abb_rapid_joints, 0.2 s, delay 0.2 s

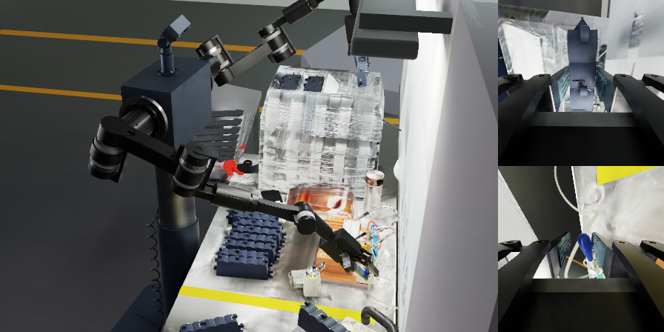R joints -22 94 -19 78 27 114, 800 -101 106, 62 27 -73, -77 5 -64, 34. L joints -34 52 -24 107 -111 100, 581 662 539, 16 17 -97, 97 16 19, 34. Torso joints 332. Base. Head 8 45. Camera 991 -1755 1425, -30 82 -49, 94 35 0
T_ROB_R: MoveAbsJ [-21.8,94.2,-19.3,78.3,27.4,114.2], vmax, fine, tool0;
T_ROB_R: g_MoveTo 33.7;
T_ROB_L: MoveAbsJ [-34.5,51.6,-24.2,106.6,-111.4,100.4], vmax, fine, tool0;
T_ROB_L: g_MoveTo 33.7;
Set_torso [331.9];
Set_base [0.0,0.0,0.0];
Set_head [7.9,44.9];

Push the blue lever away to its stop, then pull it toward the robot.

T_ROB_R: g_MoveTo 34.0;
T_ROB_L: MoveAbsJ [-33.6,51.2,-24.7,106.3,-111.3,100.1], vmax, fine, tool0;
T_ROB_L: g_MoveTo 28.7;
Set_base [0.0,0.1,0.0];
Set_head [7.9,44.8];
